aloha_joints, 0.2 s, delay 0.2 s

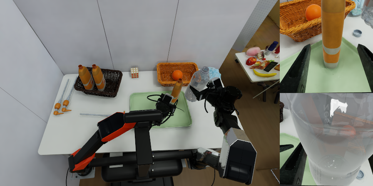R joints -16 71 -37 -23 42 -7, 310 -308 255, 89 42 -16, 42 -91 0, 73. L joints -69 133 -85 -40 34 -2, 305 -189 137, 81 -56 -18, -57 -82 -1, 66. Camera -131 -7 863, 56 0 -83, -4 -100 -2
[-1.211, 2.318, -1.491, -0.701, 0.586, -0.042, 0.70, -0.284, 1.231, -0.653, -0.399, 0.727, -0.126, 0.78]

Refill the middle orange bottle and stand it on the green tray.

[-1.144, 1.997, -0.942, -0.940, 0.611, -0.051, 0.70, -0.284, 1.231, -0.653, -0.399, 0.727, -0.126, 0.35]
